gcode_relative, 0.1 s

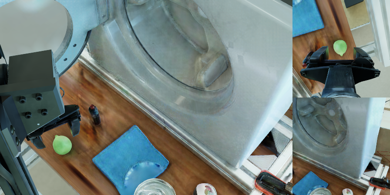R 132 208 68, 0 -2 -100, -94 33 -1, 50. Camera 8 -135 680, 40 38 -83, 70 -72 0

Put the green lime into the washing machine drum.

G91 G1 X1.7 Y1.3 Z-6.8 A0.2 B-0.1 C0.1 S49.8
